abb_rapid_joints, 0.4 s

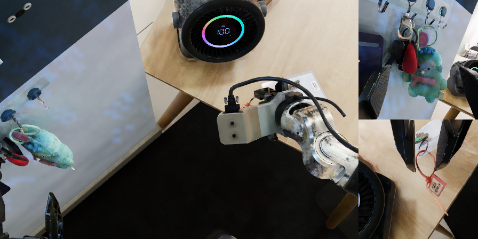R joints 2 -78 -4 -13 9 40 46, 260 -349 96, 48 -10 -87, -71 54 -45, 23. L joints -46 9 7 21 -26 14 -44, 421 15 218, 62 -73 29, -79 -57 24, 80. Camera 243 -118 974, 11 -13 -99, -75 -66 0
T_ROB_R: MoveAbsJ [2.1,-78.2,-3.8,-13.3,9.4,40.2,46.4], vmax, fine, tool0;
T_ROB_R: g_MoveTo 22.6;
T_ROB_L: MoveAbsJ [-46.1,9.3,7.2,21.0,-25.5,14.3,-43.7], vmax, fine, tool0;
T_ROB_L: g_MoveTo 79.6;

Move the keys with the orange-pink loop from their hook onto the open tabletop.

T_ROB_R: MoveAbsJ [7.2,-80.5,-1.2,-2.4,4.6,30.3,47.2], vmax, fine, tool0;
T_ROB_R: g_MoveTo 0.0;
